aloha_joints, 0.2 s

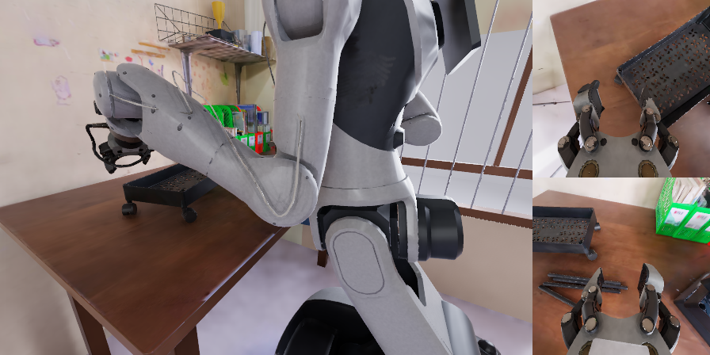R joints -127 -74 101 -138 -74 -10 22, 347 -245 155, 91 22 -34, 25 -97 5, 63. L joints 82 -83 -111 -120 62 -31 -75, 455 312 174, 74 -23 -64, -32 -95 -3, 66. Camera -145 604 317, 50 -81 -31, -85 -52 0
[1.432, -1.450, -1.932, -2.089, 1.077, -0.534, -1.305, 0.55, -2.225, -1.299, 1.768, -2.411, -1.299, -0.178, 0.387, 0.52]

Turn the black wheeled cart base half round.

[1.402, -1.393, -1.799, -2.115, 1.077, -0.486, -1.398, 0.47, -2.216, -1.204, 1.844, -2.427, -1.227, -0.268, 0.474, 0.34]
